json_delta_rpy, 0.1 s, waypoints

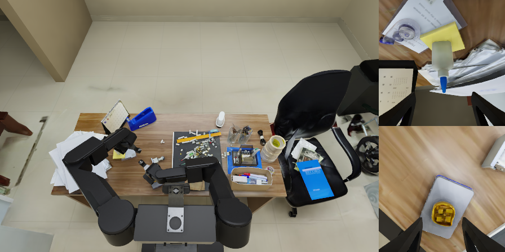R 307 172 58, 13 15 -98, 77 -63 1, 49. L 476 379 133, 19 56 -81, -94 33 1, 68. Camera -108 -45 1263, 54 0 -84, 1 -100 0

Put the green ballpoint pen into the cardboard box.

{"right": {"position": {"x": 30.5, "y": -49.7, "z": 20.0}, "rotation": {"roll": 0.3, "pitch": 0.1, "yaw": 10.9}, "grip": 0.50}, "left": {"position": {"x": 0.1, "y": 0.0, "z": 0.7}, "rotation": {"roll": 0.0, "pitch": -0.3, "yaw": 0.6}, "grip": 0.69}}
